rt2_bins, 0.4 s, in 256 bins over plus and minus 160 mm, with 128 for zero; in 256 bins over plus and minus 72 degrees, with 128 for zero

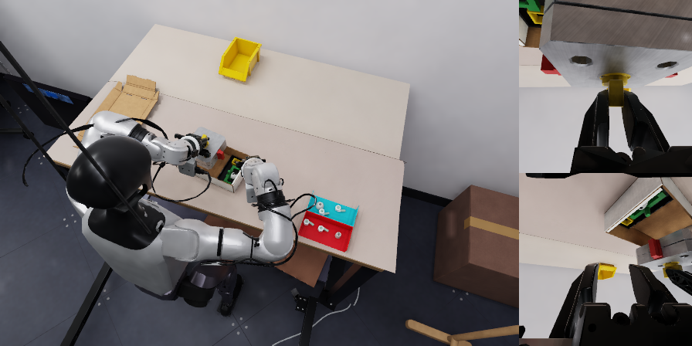R 301 -148 153, 60 37 -71, -51 86 2, 33. L 328 22 133, 75 5 -66, -6 100 1, 12. Camera -145 -360 937, 46 19 -86, 38 -92 0

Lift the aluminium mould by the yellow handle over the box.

0 128 128 128 128 128 128 154 129 130 120 127 127 129 255
